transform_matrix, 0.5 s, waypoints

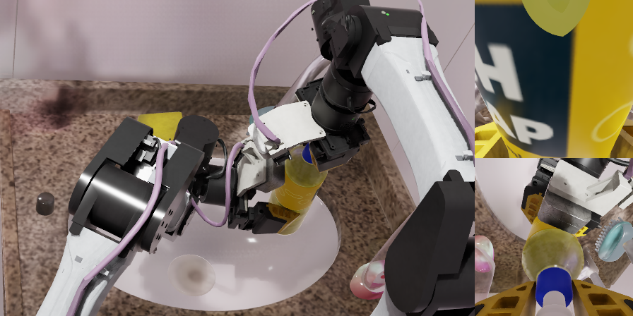R 321 -217 209, 21 -13 -97, 95 26 18, 25. L 351 -239 67, -19 -98 -4, -95 19 -23, 53. Camera -250 195 856, 61 -33 -72, -22 -94 25
right matrix: -0.230 0.949 0.214 0.321 0.957 0.260 -0.125 -0.217 -0.175 0.176 -0.969 0.209; gripper: 0.025
left matrix: -0.234 -0.954 -0.186 0.351 0.007 0.189 -0.982 -0.239 0.972 -0.231 -0.037 0.067; gripper: 0.053

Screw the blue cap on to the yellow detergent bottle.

right matrix: 0.214 0.950 0.226 0.320 0.974 -0.191 -0.118 -0.219 -0.068 0.246 -0.967 0.199; gripper: 0.020
left matrix: -0.241 -0.952 -0.187 0.351 0.008 0.191 -0.982 -0.239 0.971 -0.238 -0.039 0.067; gripper: 0.038
